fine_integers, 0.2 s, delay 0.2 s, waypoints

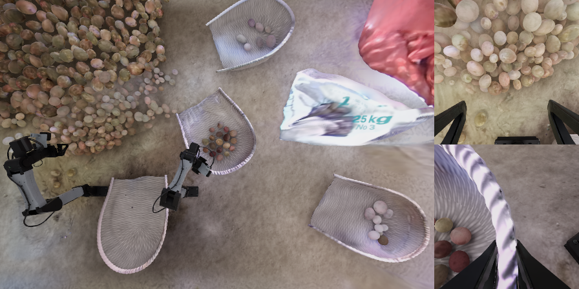R 150 -475 124, -33 -58 -75, -85 52 -2, 21. L 281 352 312, 46 -1 -89, -1 -100 0, 98. Camera 161 -542 1433, 12 0 -99, 0 -100 0
15045,-47527,12372,11971,-21636,4850,2123,28069,35173,31217,30483,-102,7342,9820

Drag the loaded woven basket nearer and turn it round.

14248,-48131,12372,12233,-21487,4774,0,28067,35171,31216,30483,-102,7340,9820
